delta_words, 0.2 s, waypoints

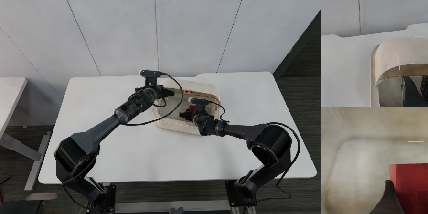R 149 816 480, -6 72 69, 99 12 -5, 50. L -22 647 507, 23 63 74, 97 -12 -20, 15. Camera 959, -2 85 53, 100 2 0

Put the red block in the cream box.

R right 7 down 31 away 18 tipnear 4 cw 2 tipright 3 close 41 L right 0 tipaway 0 close 1
